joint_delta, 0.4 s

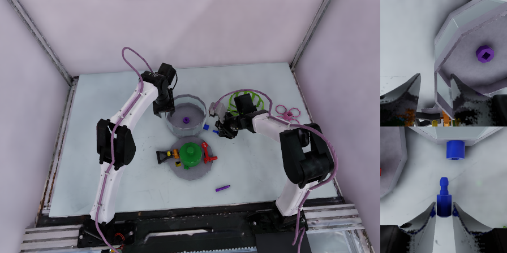R joints 14 104 60 -16 -32 -42, 370 -148 39, 29 60 -74, 90 -44 0, 17. L joints -27 141 134 -69 -8 -29, 456 85 81, 28 0 -96, 6 -100 2, 36. Camera -91 5 923, 49 -2 -87, -7 -100 -1

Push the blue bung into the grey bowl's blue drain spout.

R496532516542480494486 L499507504496499499499
